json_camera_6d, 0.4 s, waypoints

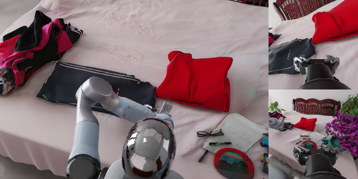R 548 337 1287, -6 -31 95, 100 -7 3, 103. L 113 103 1748, -4 -17 98, 91 41 11, 103. Camera 1490, 0 -62 -78
{"right": {"position": [0.548, 0.337, 1.287], "rotation": [-0.059, -0.949, -0.309, 0.997, -0.073, 0.035], "gripper": 0.103}, "left": {"position": [0.113, 0.103, 1.748], "rotation": [0.423, -0.896, -0.138, 0.905, 0.411, 0.107], "gripper": 0.103}}

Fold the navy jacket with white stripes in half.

{"right": {"position": [0.548, 0.337, 1.287], "rotation": [-0.059, -0.949, -0.309, 0.997, -0.073, 0.035], "gripper": 0.103}, "left": {"position": [0.109, 0.097, 1.772], "rotation": [0.422, -0.896, -0.138, 0.905, 0.410, 0.110], "gripper": 0.063}}
